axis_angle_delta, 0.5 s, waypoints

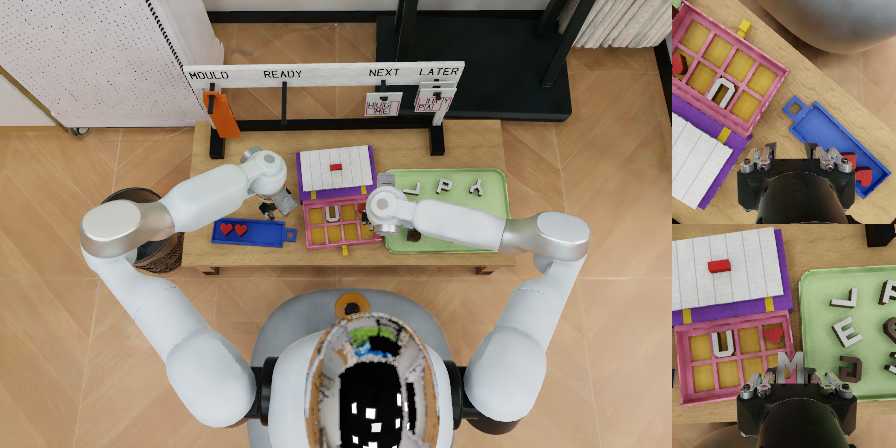R 434 -73 300, 19 0 -98, -4 -100 -1, 38. L 461 201 300, 1 0 -100, -64 77 0, 44. Camera 32 32 1584, 29 1 -96, 0 -100 -1

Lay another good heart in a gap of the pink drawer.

right position: -2.0 10.9 -1.6; rotation: -0.01 -0.03 1.00 7.9; gripper: 2.7
left position: -1.6 11.8 -1.2; rotation: -0.08 0.22 -0.97 2.1; gripper: 4.7
